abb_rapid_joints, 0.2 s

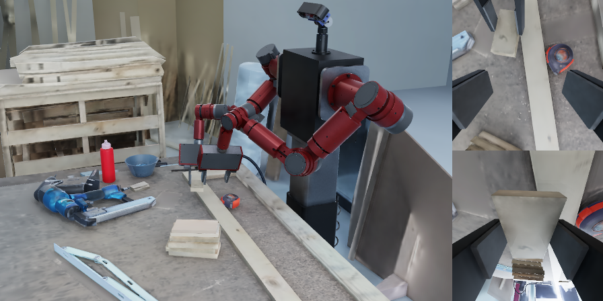R joints 146 -108 45 56 34 -86 -22, 464 -92 93, 15 33 -93, -95 30 -5, 47. L joints -125 -111 139 -79 -27 92 39, 433 31 153, 4 -43 -90, -98 14 -11, 78. Camera 990 1675 893, -32 -88 -34, -94 34 0
T_ROB_R: MoveAbsJ [145.5,-108.5,45.2,55.9,33.8,-86.0,-22.4], vmax, fine, tool0;
T_ROB_R: g_MoveTo 47.0;
T_ROB_L: MoveAbsJ [-124.8,-110.8,139.4,-78.5,-27.1,92.0,38.5], vmax, fine, tool0;
T_ROB_L: g_MoveTo 78.0;

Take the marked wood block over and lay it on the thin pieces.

T_ROB_R: MoveAbsJ [148.1,-116.0,38.4,53.7,36.2,-83.8,-23.2], vmax, fine, tool0;
T_ROB_R: g_MoveTo 39.8;
